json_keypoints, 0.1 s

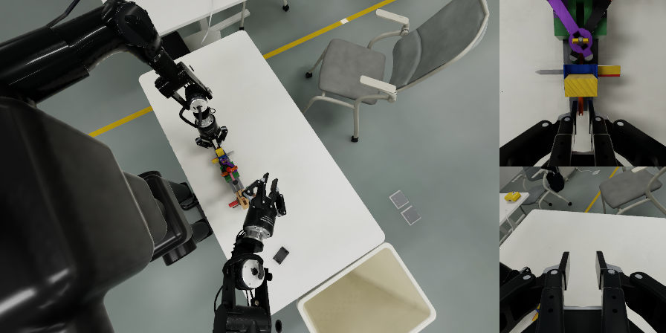R 378 -82 268, 62 65 -43, 52 -76 -40, 31. L 283 167 48, -2 -32 -95, -100 2 1, 16. Camera 280 -142 846, 11 21 -97, 89 -46 0
{"right": {"points": [303.0, -160.1, 319.9, 364.7, -62.6, 278.3, 390.9, -101.0, 258.0]}, "left": {"points": [285.6, 204.7, 161.6, 265.5, 167.2, 48.0, 301.2, 166.6, 47.5]}}

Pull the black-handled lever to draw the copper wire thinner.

{"right": {"points": [295.4, -151.7, 331.6, 351.8, -57.5, 276.7, 380.3, -97.4, 261.5]}, "left": {"points": [286.3, 217.2, 187.4, 266.4, 180.3, 73.5, 302.6, 179.7, 73.2]}}
